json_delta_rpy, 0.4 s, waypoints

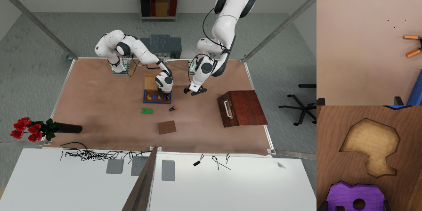R 400 110 21, 0 1 -100, -96 -27 0, 66. L 443 321 240, 0 0 -100, 33 -94 0, 79. Camera 854 35 1063, -31 -2 -95, -2 100 -1

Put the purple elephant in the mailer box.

{"right": {"position": {"x": 3.1, "y": 2.5, "z": -2.1}, "rotation": {"roll": -0.2, "pitch": 0.0, "yaw": 0.1}, "grip": 0.28}, "left": {"position": {"x": -0.2, "y": 0.1, "z": 0.1}, "grip": 0.91}}
